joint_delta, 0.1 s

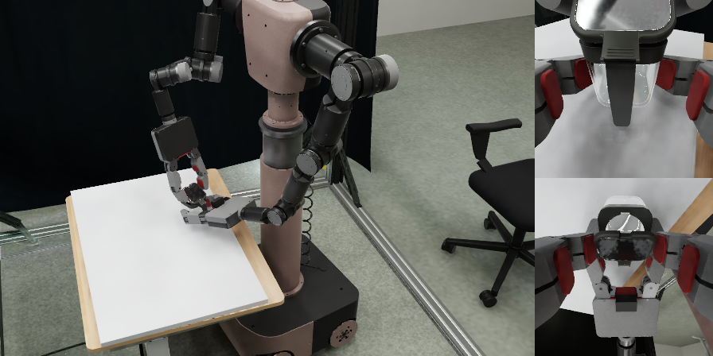R joints -74 102 -142 88 22 -95 -51, 306 -92 103, -11 31 -94, -95 -30 1, 74. L joints -91 -108 156 -5 1 -45 6, 306 -101 33, 31 -87 -38, -95 -32 -4, 58. Torso joints 112. Base. Camera 911 1478 1306, -41 -71 -56, -87 50 0

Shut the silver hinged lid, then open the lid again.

R499498502491500509494499 L500500500500500500500445
